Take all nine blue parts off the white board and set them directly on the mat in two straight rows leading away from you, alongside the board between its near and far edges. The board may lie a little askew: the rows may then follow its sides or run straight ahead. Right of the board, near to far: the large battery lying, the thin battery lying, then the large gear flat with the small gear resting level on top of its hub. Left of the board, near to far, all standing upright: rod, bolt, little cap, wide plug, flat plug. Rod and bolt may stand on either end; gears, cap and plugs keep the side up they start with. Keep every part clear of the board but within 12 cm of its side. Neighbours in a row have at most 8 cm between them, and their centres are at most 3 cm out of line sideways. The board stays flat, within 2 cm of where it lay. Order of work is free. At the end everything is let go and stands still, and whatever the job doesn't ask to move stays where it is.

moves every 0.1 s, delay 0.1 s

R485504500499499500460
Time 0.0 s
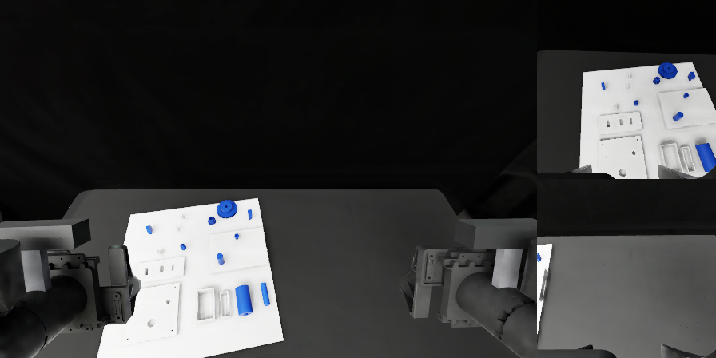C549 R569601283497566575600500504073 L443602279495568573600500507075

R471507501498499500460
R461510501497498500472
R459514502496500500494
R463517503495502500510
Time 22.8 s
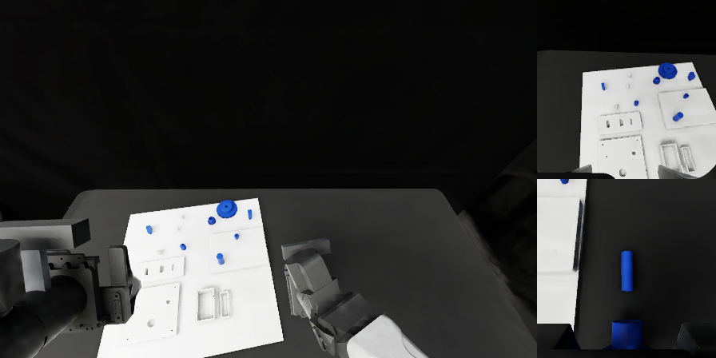C549 R526651290491583556598498518030 L443601279495568573600500507074

R502504497499500501520
R501502499
R501487498
R501473497
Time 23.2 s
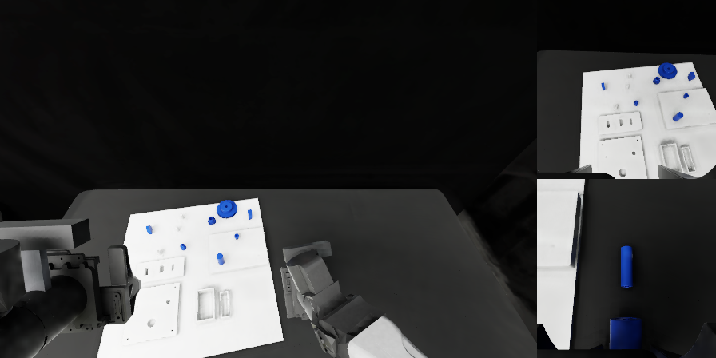C549 R526653289490583555598499518050 L443601279495568573600500507074

R503456485
R504438475
R502444480
R500462488
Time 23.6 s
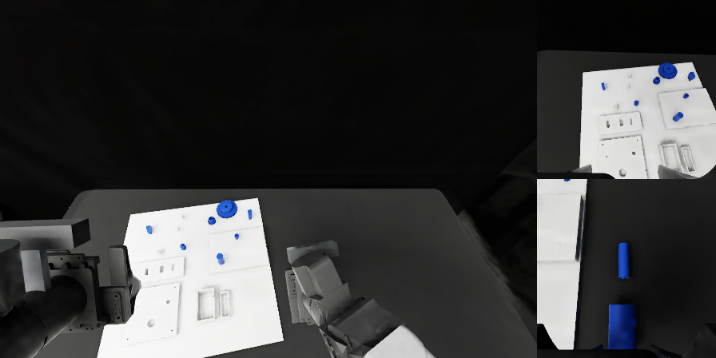C549 R528644285490583554598499519049 L443601279495568573600500507074

R500484493
R502497493496502498500
R502497494497501499500
R500496496
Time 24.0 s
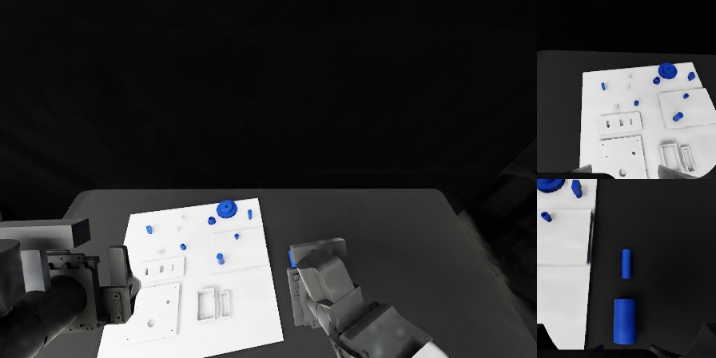C549 R528638283489583555598500519049 L443601279495568573600500507074

R499495499
R498495500
R498495502
R499497501
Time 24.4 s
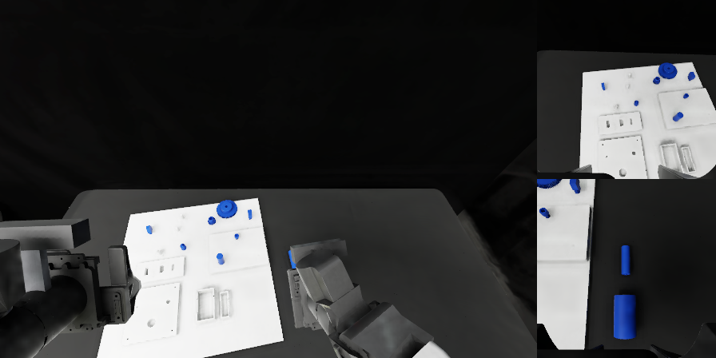C549 R528638282490584554598500518049 L443601279495568573600500507074

hold
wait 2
R508487496502500500500 L506506511500501500473
R515475491503500500500 L512512523500502500473
R520467487504500500500 L515516531500502500485
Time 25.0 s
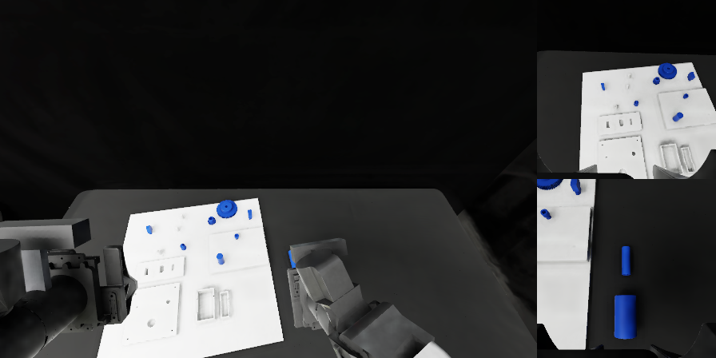C549 R528636281490583554598500518049 L444602280496568573600500505041

R526464484506500500500 L517520537500502500507
R532469481505500500500 L515516539502501500500
R536476477504500499500 L516512542504502500500
R528491479 L511506532504501500500
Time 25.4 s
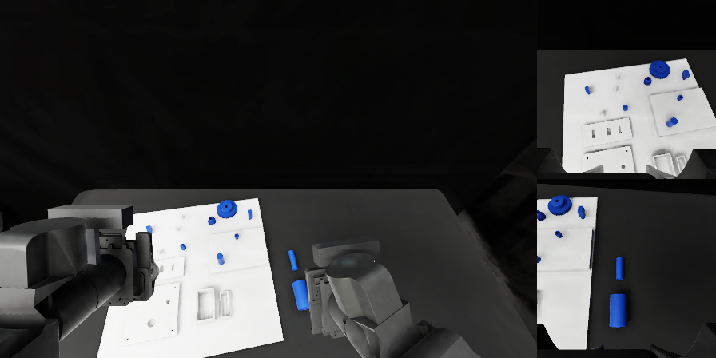C549 R534622279488577562599502517049 L449610289499571571600499501048

R528498476499498497500 L511507533504501501500
R530502474499497497500 L513509534503502501500
R537501469501497498500 L516513541503503501500
R528500476501497499500 L512512531
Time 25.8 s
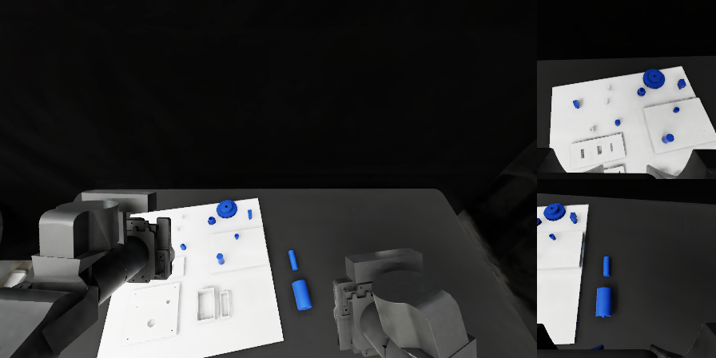C549 R543617273489575566599501515049 L453613298502569572600500498048

R526499477501496499500 L512513530502502500500
R527503477500496499500 L514512533502503500500
R533507472499496499500 L518514540503504500500
R523508476498496499500 L521519542502505500500
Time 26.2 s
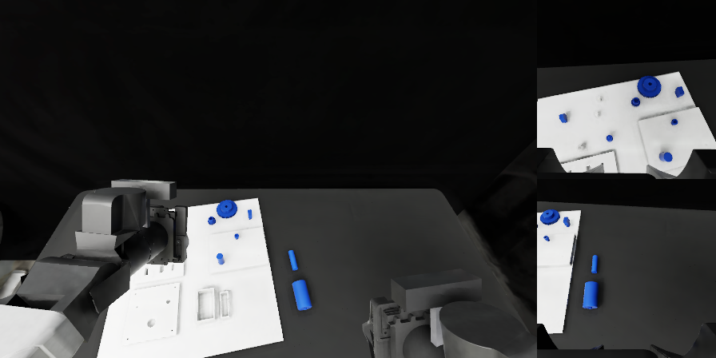C549 R553613268490571570599501514049 L457617307503569572600500496048

R509509485497494499500 L521521540502505500500
R499512492496494499500 L521520540502506500500
R498514494495495499500 L520521540502506500500
R498514495495496499500 L520522538502506500500
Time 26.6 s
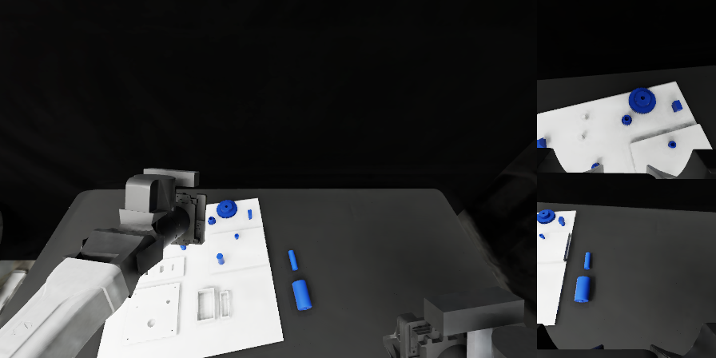C549 R558612264489569571599500515049 L462624319506569572600500492048

R499514495496497499500 L520523535501505500500
R499512496496498499500 L516519525501505500500
R500507497 L514517520501504500500
L512516517501504501500
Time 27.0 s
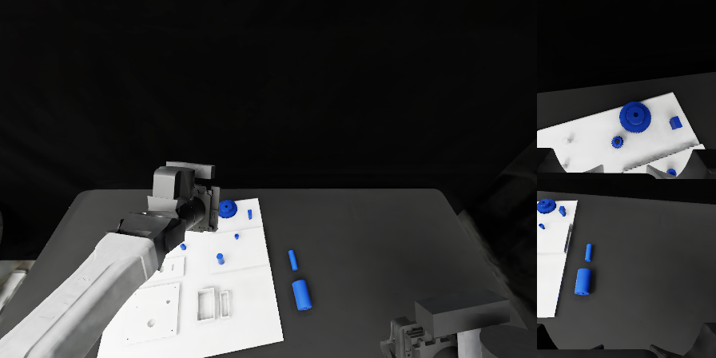C549 R558615263488573568598500517049 L467630329509568573599499488048

L511515517501503501500
L511516516500503501500
L509516512
L507515510
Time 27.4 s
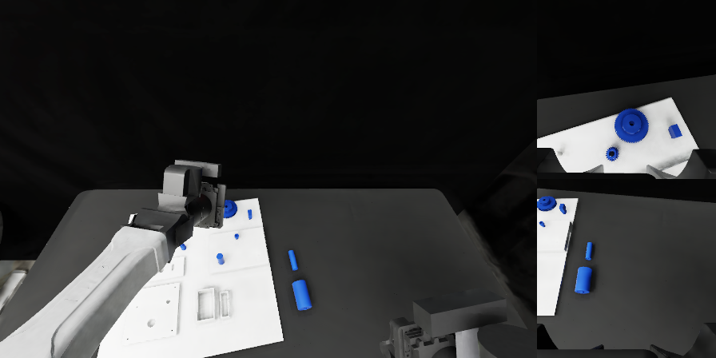C549 R558615263488573568598500518049 L469633334510567573599500487048

L506514508
L507514509500503500500
L507514509
L508513508
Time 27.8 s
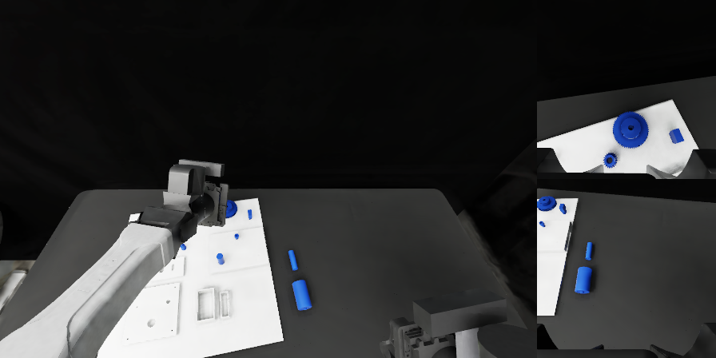C549 R558615263488573568598500518049 L470635336510567573599500486048

L507511506
L506509505
L506508504
L505508503
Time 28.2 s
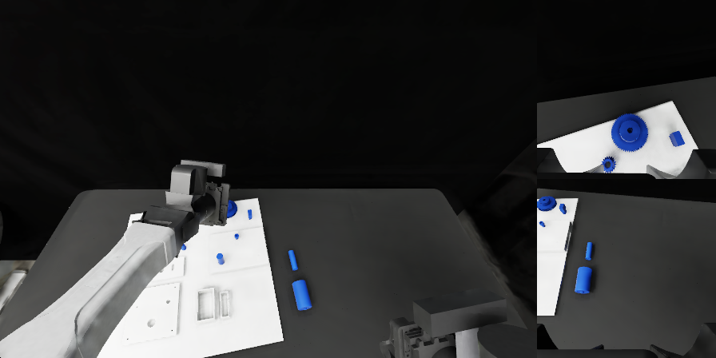C549 R558615263488573568598500518049 L470635336511567573599500486048

L505509503
L505510502
L505509501
L503505501
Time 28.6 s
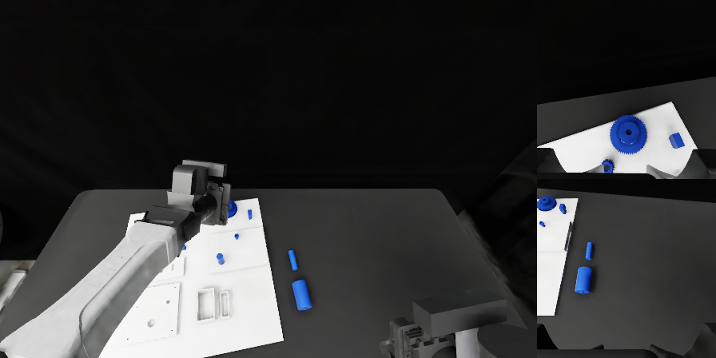C549 R558615263488573568598500518049 L471637337511567573599500485048

hold
hold
hold
hold
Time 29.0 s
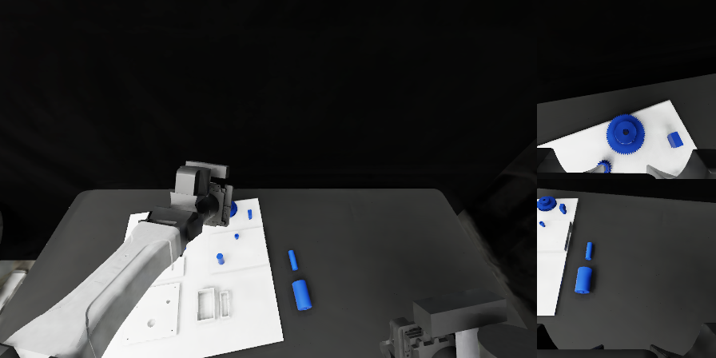C549 R558615263488573568598500518049 L471638337512568573599500484048

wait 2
L502505512
L504509522
L504512522
L503518514497500501500
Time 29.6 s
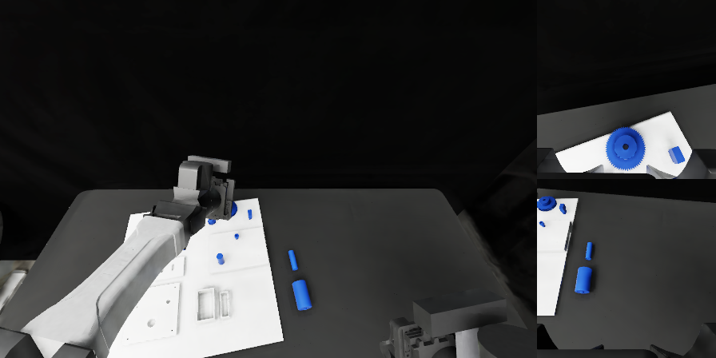C549 R558615263488573568598500518049 L473637343512565575599500484048

L502520507496500501500
L502519507496500501500
L502517505496500501500
L501513501496500501500
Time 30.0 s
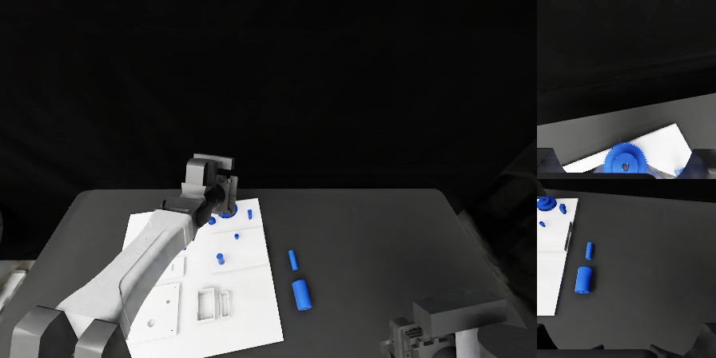C549 R558615263488573568598500518049 L473641349512565575599500484048

L500512498496500501500
L500513496496500501500
L501515497497500501500
L501516497496500501500
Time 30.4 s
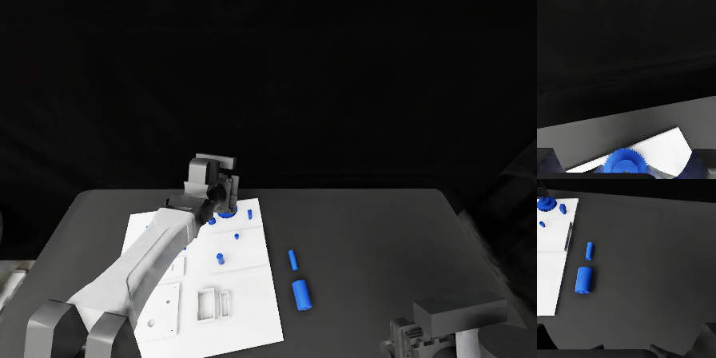C549 R558615263488573568598500518049 L474643350512565575599500484048

L500516497497500501500
L501514498
L501510497
L501508498
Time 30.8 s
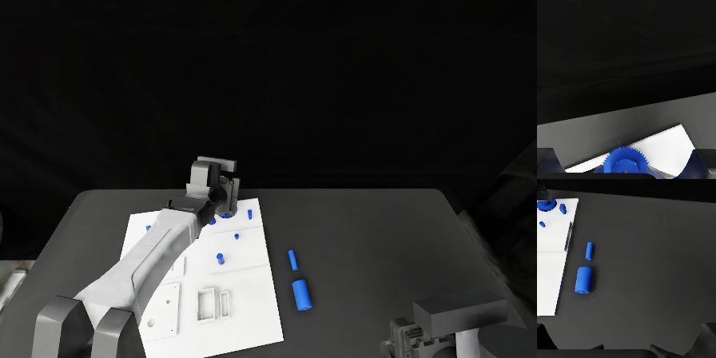C549 R558615263488573568598500518049 L474646350512566574599500484048

L501507498
L501508498
L501507498
L501507498
L500506498
L500504498
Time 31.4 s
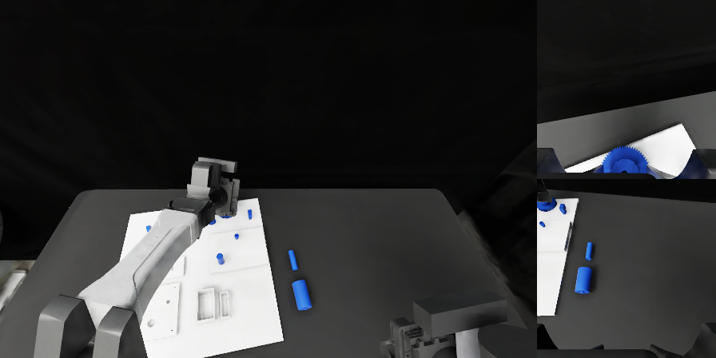C549 R558615263488573568598500518049 L474647350512567574599500484048

L499503498
L499503498
L499503498
L499503498
L500502498
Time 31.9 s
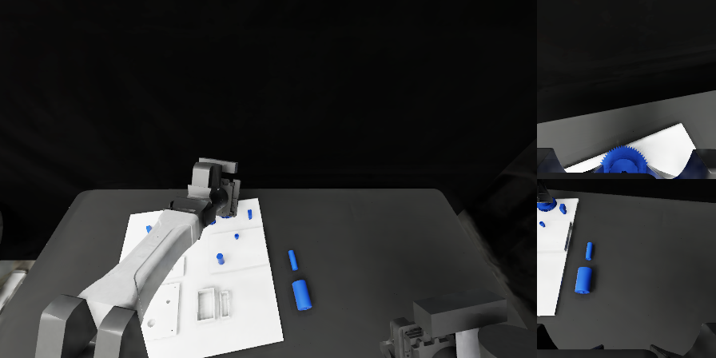C549 R558615263488573568598500518049 L474647350512567573599500483048

hold
hold
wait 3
L500499500500500500460
L500500500500500500460
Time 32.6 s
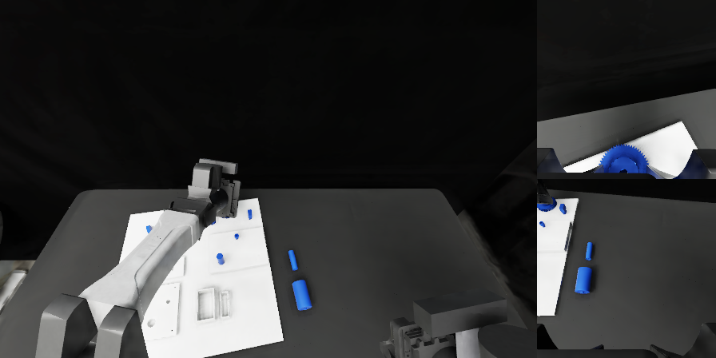C549 R558615263488573568598500518049 L474648350512567573599500483041

L500500500500499500466
L499500500500499500470
L500500500500500500470
L499500500500500500470
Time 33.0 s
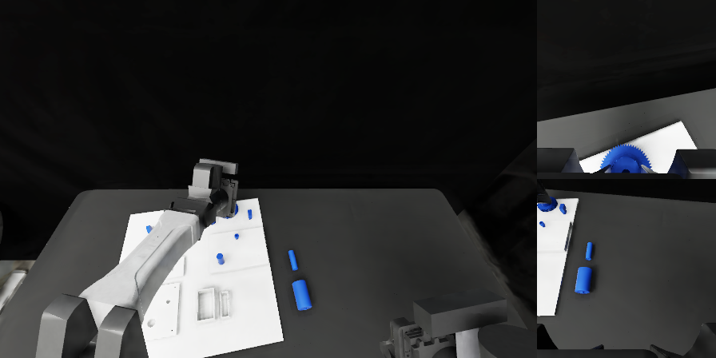C549 R558615263488573568598500518049 L474648350512567573599500483030

L499489500
L498478500500499500490
L504459497
L509441496
L509446498
L506460497
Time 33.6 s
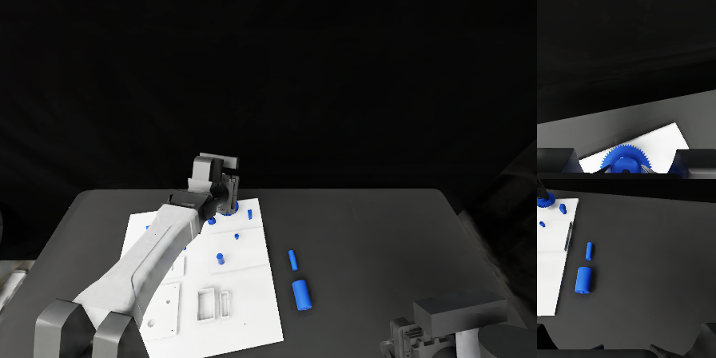C549 R558615263488573568598500518049 L476641350512568572599500483030

L500477495
L495483494
L494481497
L495479500502498500490
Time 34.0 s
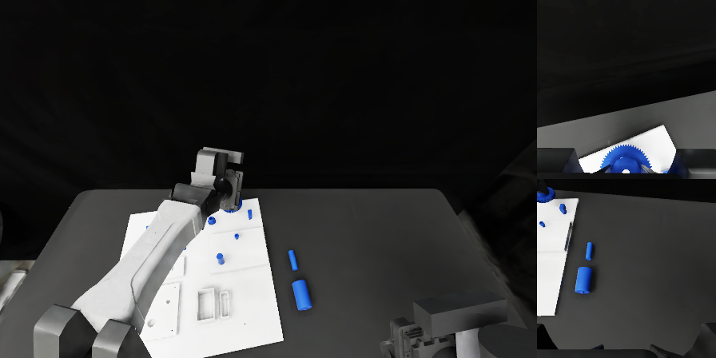C549 R558615263488573568598500518049 L478639348513569571598500482030

L496478501503498500490
L498478502503499499490
L499480503504499499490
L500486503503500499490
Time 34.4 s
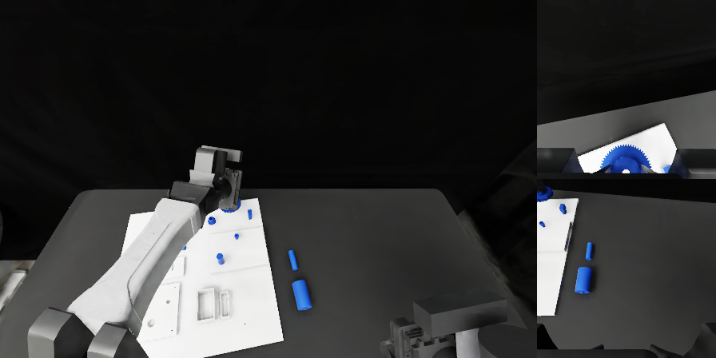C549 R558615263488573568598500518049 L477635348512568572599500483030

L500496502
L500504501
L500507500
L500507500
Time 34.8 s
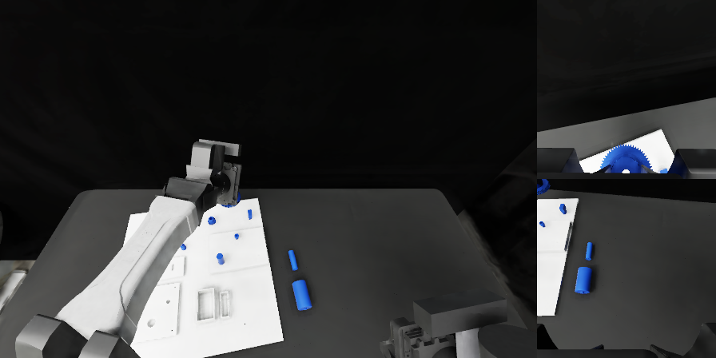C549 R558615263488573568598500518049 L477632348512567573599500483030

L500507500
L500507500
L500507500
L500507500
L500507500
L500507500
L514504495499502500490
L528502490499504500490
L532501488499505500490
L542498484500507500490
L546494482500508500490
L544491483501508500490
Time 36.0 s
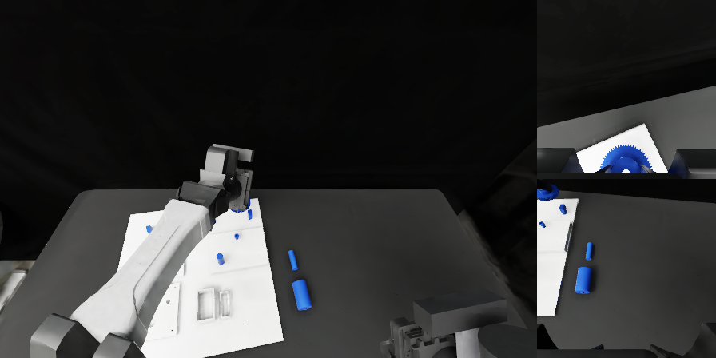C549 R558615263488573568598500518049 L488635344517569570597500476030

L543485484502509499490
L542485483502509499490
L541485483502510499490
L542491482502510499490
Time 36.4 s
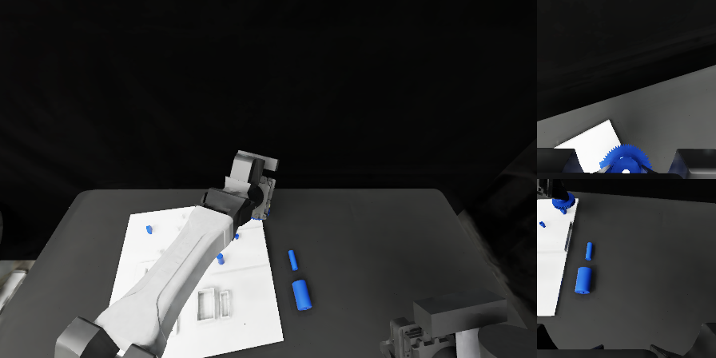C549 R558615263488573568598500518049 L500635340522569569595500469030

L543496482503510499490
L542501482503510499490
L535509486503509499490
L530514491504508498490
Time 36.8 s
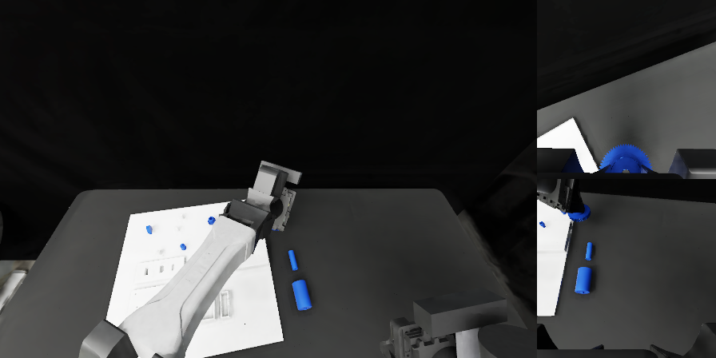C549 R558615263488573568598500518049 L513640334528570565591500460030

L519508497504505498490
L512509500504503498490
L508510503504502498490
L507513503503502499490
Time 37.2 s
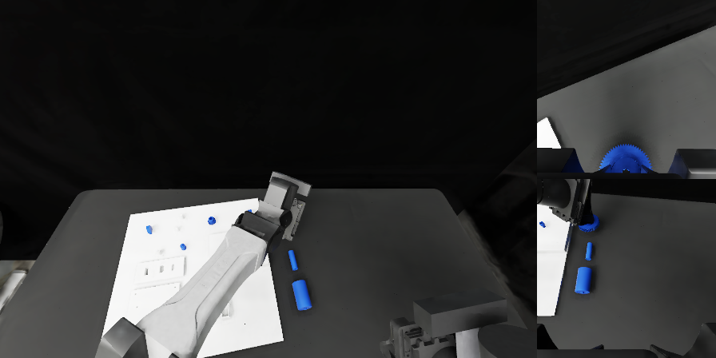C549 R558615263488573568598500518049 L517645333531569566590500457030

L505514501
L506512502
L505514500
L504514499
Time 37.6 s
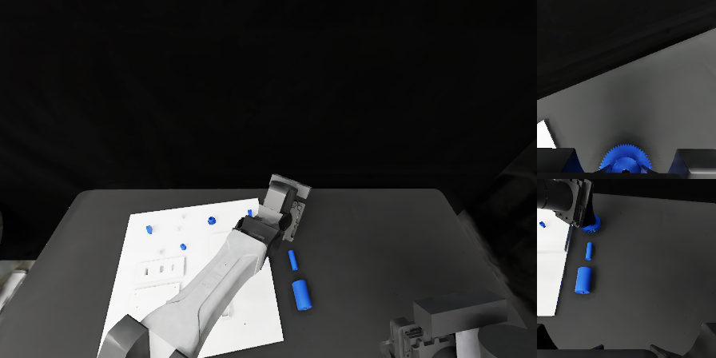C549 R558615263488573568598500518049 L517646333532567567590500457030

L503514498
L503513498
L503513497
L503513497499502501516
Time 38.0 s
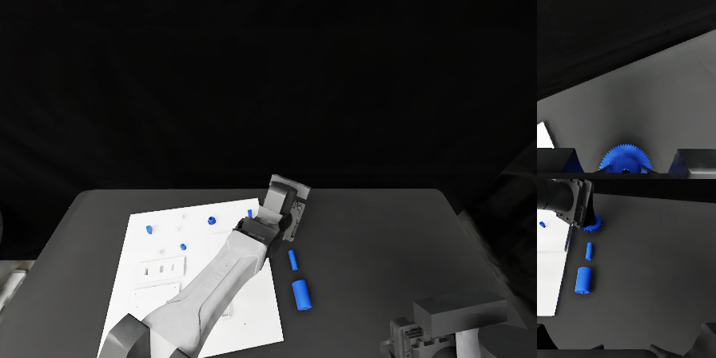C549 R558615263488573568598500518049 L517647334532566568590500457030

L503513497499502501516
L503512496498502501516
L503509497
L502496496
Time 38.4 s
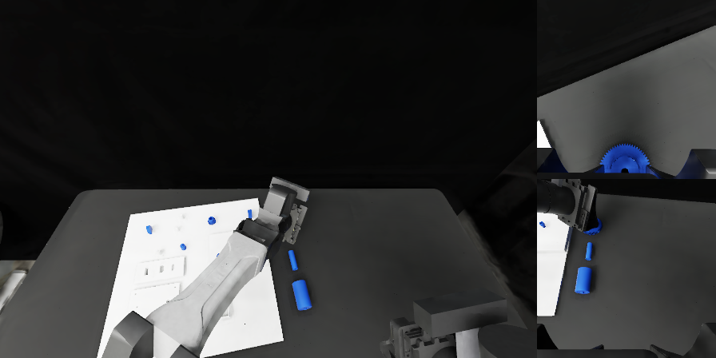C549 R558615263488573568598500518049 L517649334532567567590500456046

L501483496
L497473488
L493463480
L490461475
L490460478
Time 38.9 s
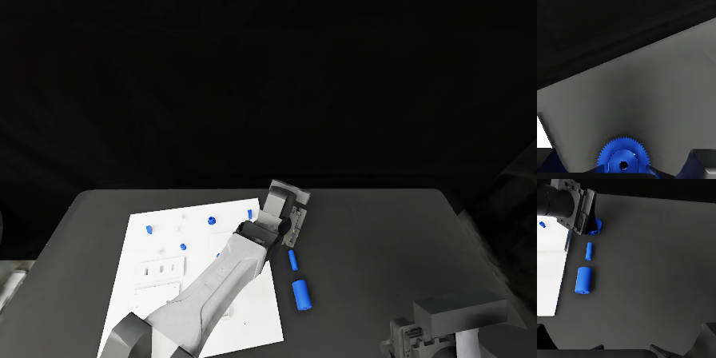C549 R558615263488573568598500518049 L516649329532570564589500455046

L493462485503500499500
L494468489503500499500
L495473490503499499500
L495474491503499499500
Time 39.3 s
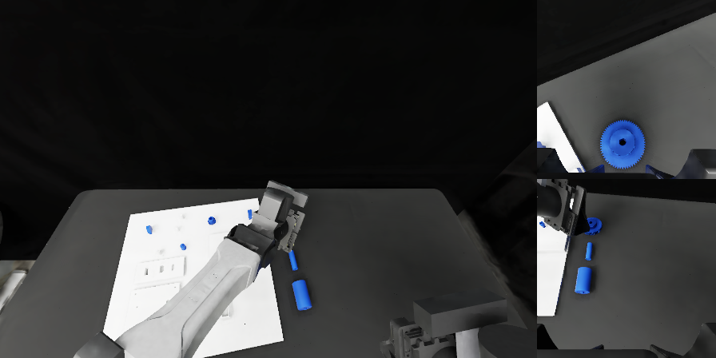C549 R558615263488573568598500518049 L514645325532570564589500455046

L496472492504499498500
L496468495505499497500
L497466497505499497500
L499467501506499497500
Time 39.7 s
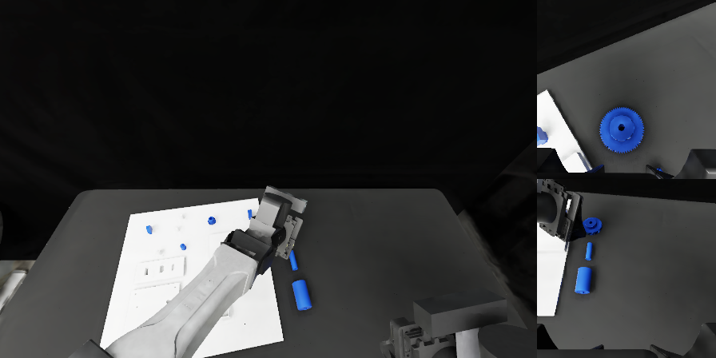C549 R558615263488573568598500518049 L512646321531572562589500455046

L500469503506499497500
L500472502505499497500
L499474502505499498500
L499473502505499498500
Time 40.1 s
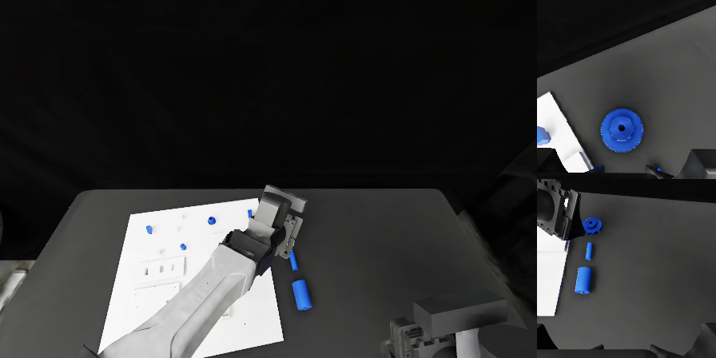C549 R558615263488573568598500518049 L512644321532571563589500455046

L500475502504499498500
L500482502503499498500
L500493501
hold
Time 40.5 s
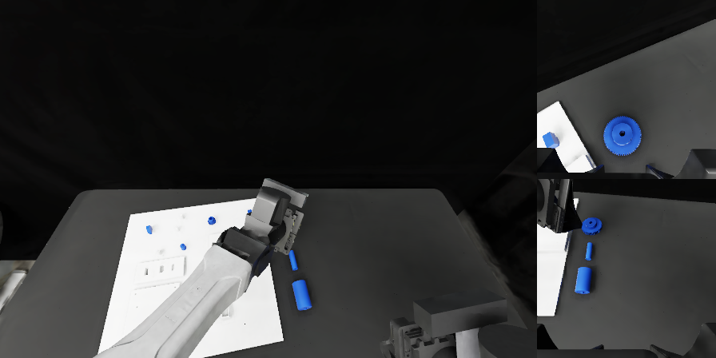C549 R558615263488573568598500518049 L512637322533567566589500455046

L500504500
L500504500
L500504500
L500504500
L500504500
L500504500
L500504500
L500504500
L499504500
L483491502499497501491
L467478504499495501491
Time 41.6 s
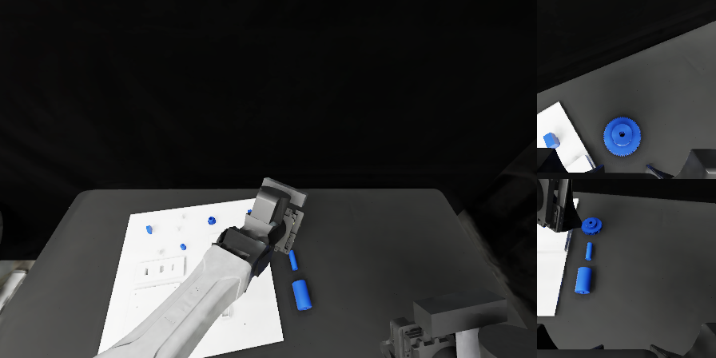C549 R558615263488573568598500518049 L513636322533567566589500455043

L455475504499492500500
L447470506501490500500
L447468505503490499500
L465475499502494499500
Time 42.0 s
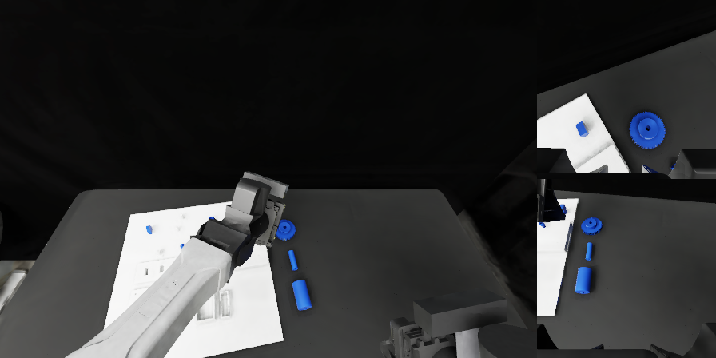C549 R558615263488572568598500518049 L500633324527568568593500463038

L467488496500494500500
L463496496499493500500
L455500495498491501500
L463496497500492500500
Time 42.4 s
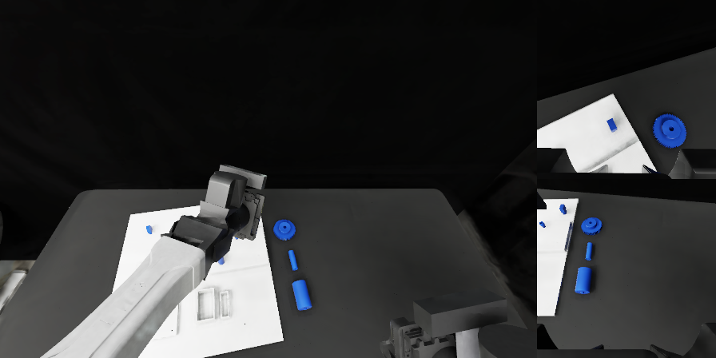C549 R558615263488572568598500518049 L488631325521568570596500471038

L462494500502492500500
L462496500502492500500
L461498501503492500500
L467497503503493499500
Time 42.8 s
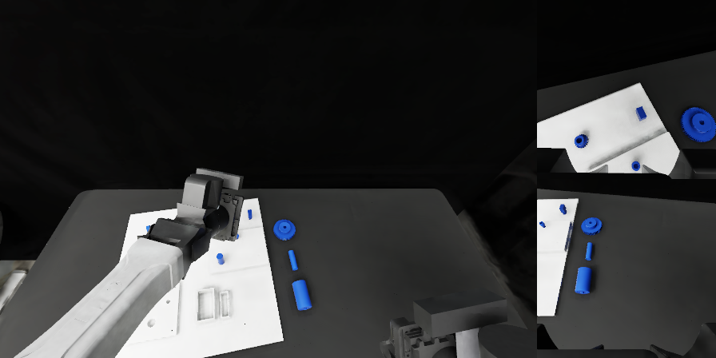C549 R558615263488572568598500518049 L478633325516570570598500478038

L471498504504494499500
L479497504505495499500
L484499503505497499500
L485499502505497499500
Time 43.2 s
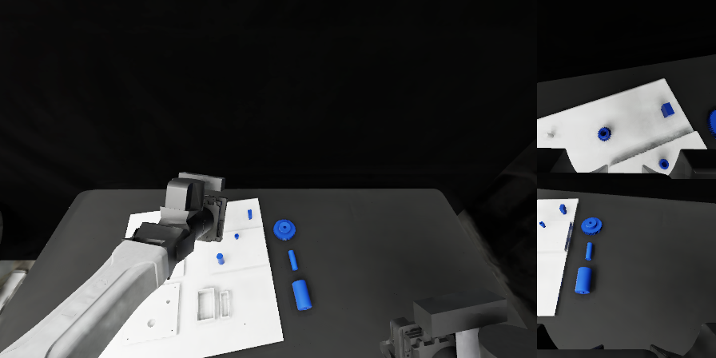C549 R558615263488572568598500518049 L470637325512570570599500484038

L486496503505497499500
L487495504505498499500
L489494503504498500500
L490495503504498500500
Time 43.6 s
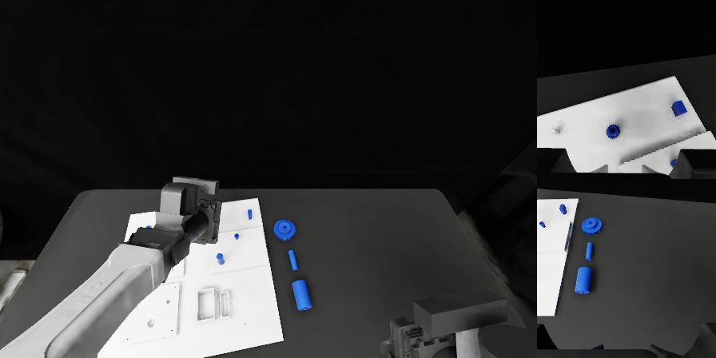C549 R558615263488572568598500518049 L467639326510570571599500487038

L490497501503499500500
L489499501503499500500
L490498500
L493497500
